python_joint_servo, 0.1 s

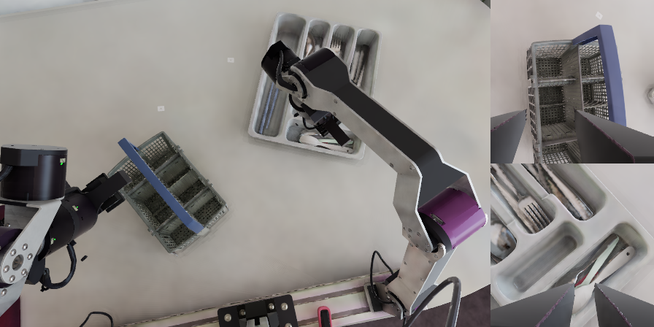R joints 23 117 98 -75 22 88, 378 -219 136, 9 -40 -91, -91 -40 9, 16. L joints -18 76 78 -73 -3 -44, 269 210 251, 35 -5 -94, 39 -90 19, 39. Camera 147 -1 762, 26 -5 -96, -19 -98 0
right.servo_j([0.393, 2.048, 1.718, -1.301, 0.393, 1.542])
right.gripper.move(0.016)
left.servo_j([-0.307, 1.326, 1.370, -1.275, -0.048, -0.760])
left.gripper.move(0.039)

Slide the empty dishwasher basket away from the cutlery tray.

right.servo_j([0.306, 1.809, 1.520, -1.176, 0.319, 1.319])
right.gripper.move(0.017)
left.servo_j([-0.473, 1.518, 1.574, -1.406, -0.141, -0.945])
left.gripper.move(0.040)
